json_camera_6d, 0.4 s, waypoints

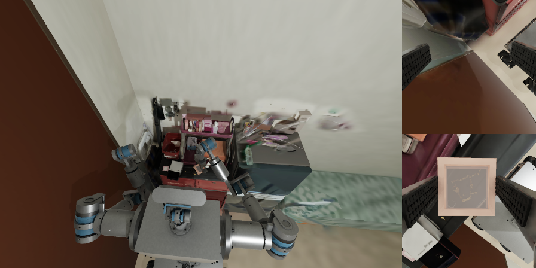R -4 254 1238, 0 47 88, 54 75 -40, 69. L -436 253 1185, 2 41 91, 65 69 -32, 93. Camera 1204, 3 -64 -77
{"right": {"position": [-0.004, 0.254, 1.238], "rotation": [0.844, -0.472, 0.255, 0.536, 0.745, -0.397], "gripper": 0.069}, "left": {"position": [-0.436, 0.253, 1.185], "rotation": [0.756, -0.604, 0.252, 0.655, 0.686, -0.318], "gripper": 0.093}}

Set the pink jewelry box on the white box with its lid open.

{"right": {"position": [-0.064, 0.253, 1.237], "rotation": [0.951, -0.141, 0.274, 0.246, 0.881, -0.404], "gripper": 0.059}, "left": {"position": [-0.436, 0.253, 1.185], "rotation": [0.756, -0.604, 0.252, 0.655, 0.686, -0.318], "gripper": 0.093}}
